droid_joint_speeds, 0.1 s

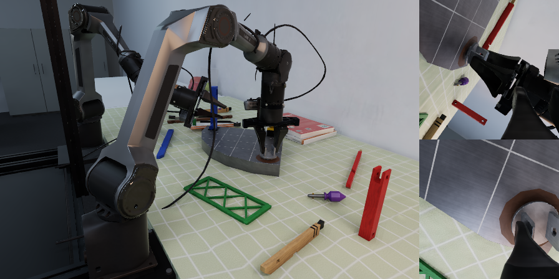R joints 21 119 -97 3 67 -52, 404 -133 64, 4 2 -100, 93 -37 3, 29. L joints -55 96 -44 -34 -34 -92, 316 -25 148, 79 -53 -32, 46 16 87, 23. Camera -46 -676 337, 42 84 -34, 89 -45 0

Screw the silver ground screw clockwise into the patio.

[0.00, 0.00, 0.01, -0.01, -0.02, 1.85, 0.74, 0.00, 0.00, 0.00, 0.00, 0.00, 0.00, 0.77]
